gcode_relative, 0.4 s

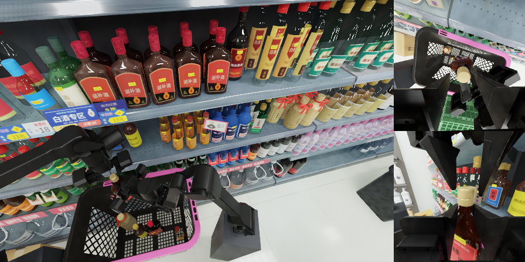R 234 66 110, 55 84 -3, 84 -55 0, 22. L 236 68 152, 5 1 -100, 32 -95 1, 48. Camera -104 -198 736, 64 -13 -75, -20 -98 0

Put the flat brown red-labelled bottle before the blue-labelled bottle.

T1 G91 G1 X-0.5 Y-0.3 Z-4.3 A0.0 B0.0 C0.0 S0.5
T2 G91 G1 X-0.9 Y0.7 Z1.0 A0.0 B-0.1 C0.0 S45.8
